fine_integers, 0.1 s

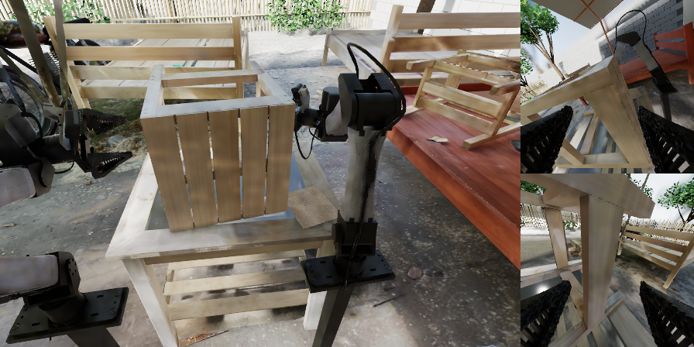R 476 -238 216, 62 78 -2, 78 -62 9, 94. L 212 169 299, 20 -98 2, -88 -19 -44, 93. Camera -345 -37 581, 79 -14 -59, -17 -99 0
47602,-23839,21563,-16919,-9132,-17304,9355,21159,16934,29906,11331,-14594,16907,9290

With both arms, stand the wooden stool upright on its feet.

47958,-24421,13971,-17256,-8556,-16040,9382,22003,16996,27573,12882,-12470,15475,9400
